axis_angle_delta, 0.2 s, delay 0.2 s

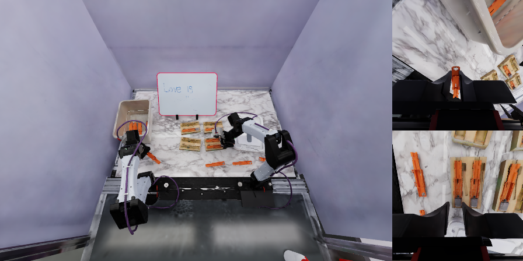R 242 -138 49, -12 56 -82, 99 12 -6, 35. L 177 338 103, 44 21 -87, 76 -61 23, 22. Camera -169 40 957, 49 0 -87, -1 -100 0

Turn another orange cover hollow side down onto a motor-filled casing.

right position: 1.4 1.7 7.0; rotation: 0.46 0.68 -0.57 21.6; gripper: 6.7
left position: 0.6 -8.1 1.5; rotation: 0.13 -0.31 -0.94 48.4; gripper: 0.0
